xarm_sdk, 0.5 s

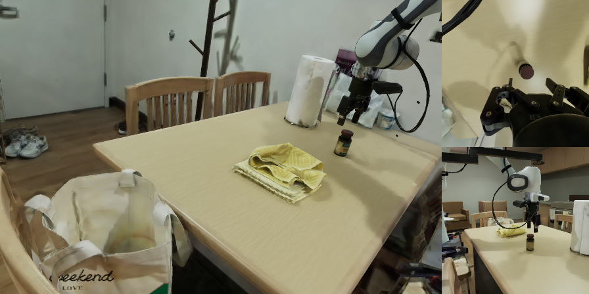R 503 -273 117, 2 0 -100, 17 99 1, 88. Camera 155 818 439, 58 -70 -43, -71 -69 16
arm.set_servo_cartesian([503.5, -272.7, 117.0, 179.5, 1.2, 170.3])
arm.set_gripper_position(845)

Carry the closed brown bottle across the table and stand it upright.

arm.set_servo_cartesian([488.8, -271.0, 163.8, 180.0, -0.2, 169.8])
arm.set_gripper_position(850)
